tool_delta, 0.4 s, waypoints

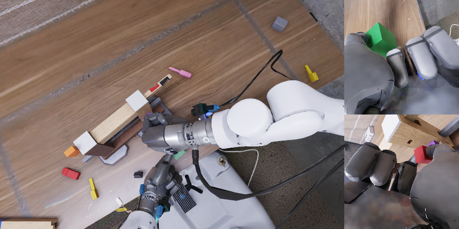R -50 594 114, -36 70 61, 88 3 48, 15, tips -20 -152 232, -16 -170 231, -4 -138 138, 19 -142 130, 32 -145 124. L 10 673 33, 66 4 75, 2 100 -7, 38, tips -50 144 230, -49 191 231, -18 138 131, 4 142 127, 22 144 123. Camera 768, 0 98 21, 100 0 0

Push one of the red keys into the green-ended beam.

R494500506499500501485 L500500500500500500462t500500500i500500500l500500500
